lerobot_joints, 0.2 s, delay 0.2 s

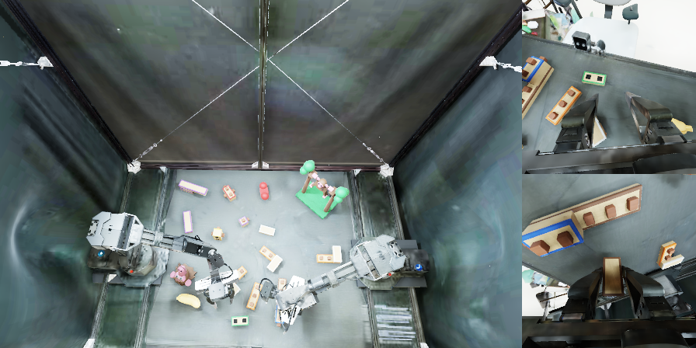R joints 22 20 7 3 85 42, -145 -158 71, 9 -37 -93, 93 -31 22, 31. L joints -2 4 38 -62 52 112, -159 126 85, -71 -18 -68, -28 96 4, 46. Camera -223 8 1241, 45 -1 -89, 1 -100 2
{"right_j1.pos": 21.8, "right_j2.pos": 19.7, "right_j3.pos": 6.6, "right_j4.pos": 2.9, "right_j5.pos": 84.7, "right_j6.pos": 42.4, "right_grip.pos": 50, "left_j1.pos": -1.7, "left_j2.pos": 4.0, "left_j3.pos": 37.9, "left_j4.pos": -62.1, "left_j5.pos": 51.7, "left_j6.pos": 111.8, "left_grip.pos": 74}

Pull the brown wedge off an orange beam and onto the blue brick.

{"right_j1.pos": 32.4, "right_j2.pos": 23.6, "right_j3.pos": 0.8, "right_j4.pos": -13.4, "right_j5.pos": 92.4, "right_j6.pos": 85.1, "right_grip.pos": 0, "left_j1.pos": 1.4, "left_j2.pos": 10.7, "left_j3.pos": 30.2, "left_j4.pos": -73.8, "left_j5.pos": 50.7, "left_j6.pos": 116.5, "left_grip.pos": 75}
